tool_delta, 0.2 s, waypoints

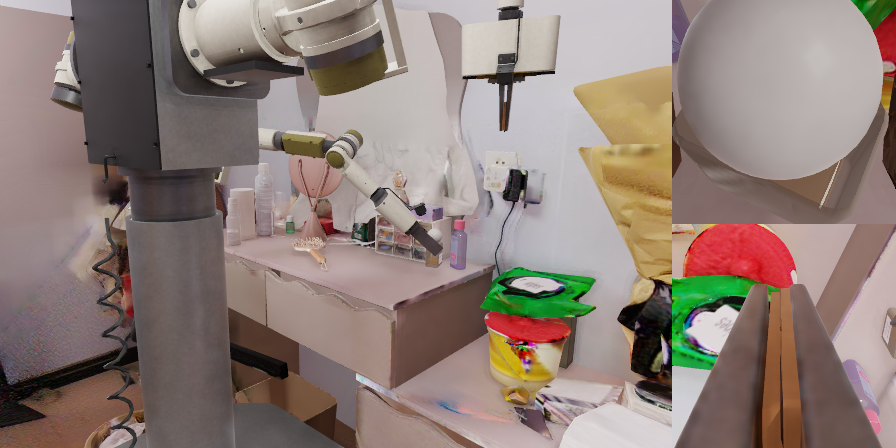R 298 -23 813, 4 100 8, -92 1 40, 0. L 223 247 1013, 74 67 -2, -3 0 -100, 54. Camera 322, 0 19 98, 100 0 0

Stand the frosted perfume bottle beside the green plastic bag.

L501502524500500500459
